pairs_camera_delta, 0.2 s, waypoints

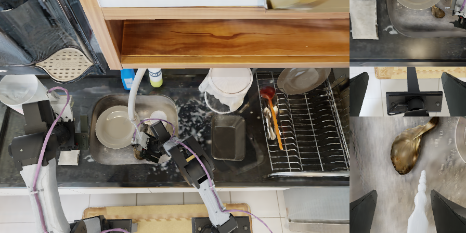R -122 175 1252, -67 27 69, 14 -87 48, 64. L -319 74 833, 1 -12 99, 100 -1 -1, 87. Camera 1291, 0 -36 -93

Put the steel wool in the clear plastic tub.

R: position x=-12 y=-4 z=-3 rotation rx=+1.3 ry=-3.3 rz=-1.4 grip=-1 | L: position x=+0 y=+0 z=+0
